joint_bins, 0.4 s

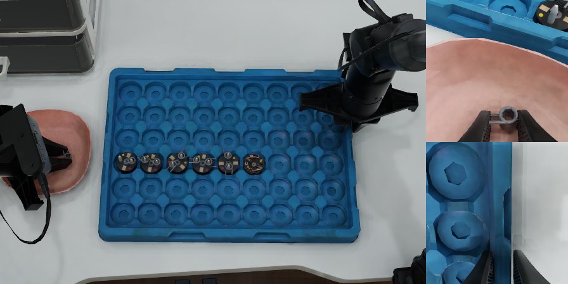R joints 10 106 -44 -3 31 20, 271 -249 30, 1 0 -100, -9 -100 0, 12. L joints 12 122 -30 88 -46 -5, 255 184 14, 21 -70 -68, -95 -30 1, 16. Camera -160 -11 970, 40 -3 -91, -8 -100 0

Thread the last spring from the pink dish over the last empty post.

128 128 128 128 128 128 0 128 128 129 126 128 130 37
